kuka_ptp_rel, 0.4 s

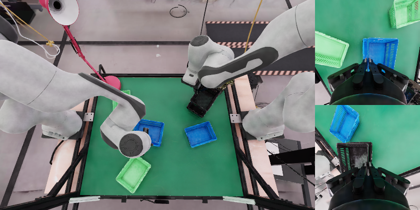R joints -29 -3 -1 -148 3 133 -128, 166 -197 152, -13 -17 -98, 58 79 -22, 6. L joints -2 8 -11 -140 25 144 107, -111 83 133, 22 -4 -97, 96 -17 22, 6. Camera -256 13 922, 40 1 -92, 0 -100 -1

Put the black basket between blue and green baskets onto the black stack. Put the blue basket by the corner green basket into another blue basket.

R: PTP_REL {A1 0.00, A2 0.03, A3 0.00, A4 0.05, A5 0.00, A6 -0.02, A7 0.00}
R: GRIP(0.0)
L: PTP_REL {A1 0.22, A2 0.04, A3 -0.24, A4 -0.03, A5 0.08, A6 0.04, A7 -0.10}
L: GRIP(0.0)
